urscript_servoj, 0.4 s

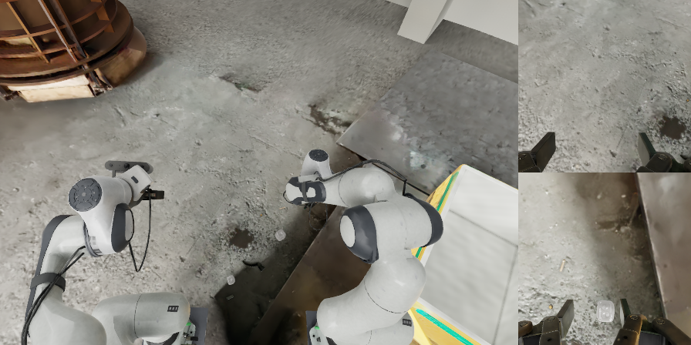R joints -4 14 15 -134 -4 146 61, 512 -203 220, -1 2 -100, -74 -67 0, 54. L joints 5 -65 6 -162 3 126 8, 352 368 535, 51 2 -86, 0 -100 -2, 87. Camera -111 -2 1353, 57 0 -82, 2 -100 2
servoj([-0.0702, 0.2390, 0.2592, -2.3325, -0.0626, 2.5534, 1.0661]) # right
rq_move(99) # right
servoj([0.0866, -1.1398, 0.1056, -2.8232, 0.0504, 2.2039, 0.1400]) # left
rq_move(1) # left

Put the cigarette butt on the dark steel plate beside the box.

servoj([0.0593, 0.4877, 0.1732, -2.1454, -0.1389, 2.6184, 1.3519]) # right
rq_move(124) # right
